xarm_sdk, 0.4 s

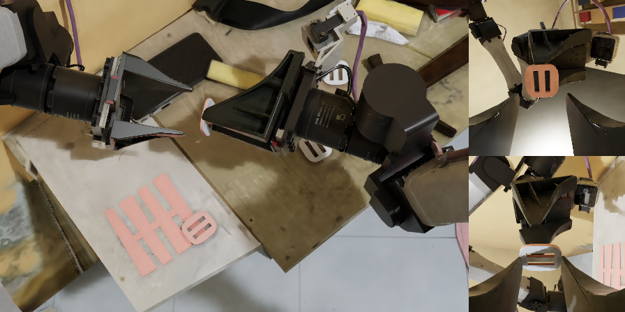R 296 74 174, 35 94 2, 23 -6 -97, 41. L 302 124 175, -8 -94 -34, 96 -17 24, 49. Camera 7 -3 708, 41 10 -91, 4 -99 -9
right.set_servo_cartesian([295.9, 74.3, 174.1, -88.8, -13.6, -20.9])
right.set_gripper_position(402)
left.set_servo_cartesian([301.6, 124.0, 175.3, 144.3, 65.5, 46.9])
left.set_gripper_position(483)

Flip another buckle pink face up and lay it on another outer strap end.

right.set_servo_cartesian([296.3, 74.6, 179.7, -88.3, -14.0, -21.1])
right.set_gripper_position(341)
left.set_servo_cartesian([301.5, 124.0, 175.4, 144.2, 65.5, 46.9])
left.set_gripper_position(484)
